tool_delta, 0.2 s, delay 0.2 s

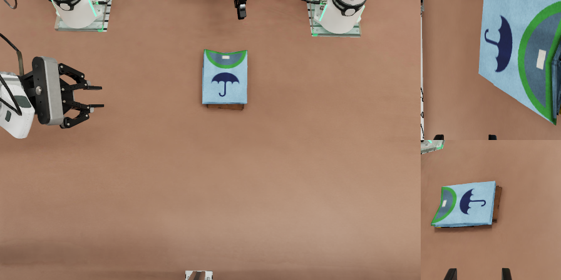R -266 650 324, 59 73 34, 9 37 -93, 39. L 108 853 735, 15 53 -84, -3 85 53, 39. Camera 1040, 0 95 32, 100 0 0

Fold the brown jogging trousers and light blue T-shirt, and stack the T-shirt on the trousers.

done
